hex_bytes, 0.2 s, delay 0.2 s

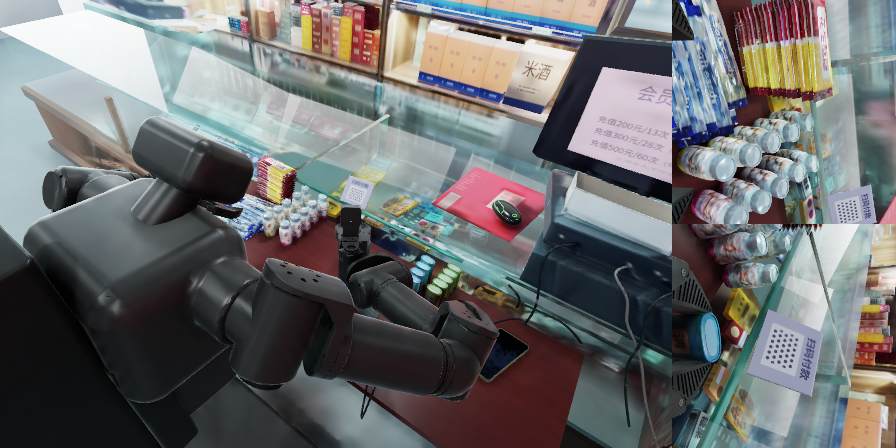R 50 772 851, 2 38 93, 100 -1 -1, 40. L -291 753 932, 66 59 47, 60 -2 -80, 108. Camera 866, 0 67 75, 100 0 0

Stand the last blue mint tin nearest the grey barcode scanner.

7709CE63356380190BBCA800800800800800800000
